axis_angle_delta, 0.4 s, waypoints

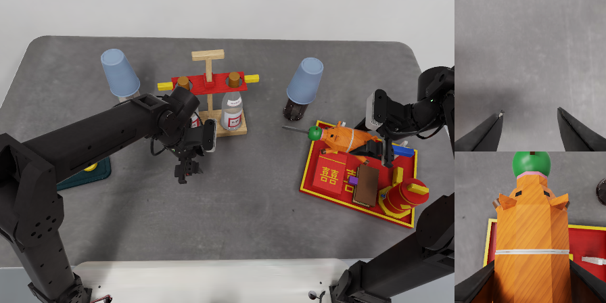R 321 -329 177, 13 47 -87, 96 -27 -1, 54. L 312 37 76, -3 -37 -93, -100 6 1, 47. Camera -2 -12 747, 46 -3 -89, -1 -100 3

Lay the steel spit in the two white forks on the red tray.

right position: 5.5 -13.1 -6.8; rotation: 0.49 -0.24 -0.84 5.1; gripper: 1.3
left position: 0.0 0.0 0.0; rotation: 0.17 -0.71 -0.69 0.1; gripper: 4.8
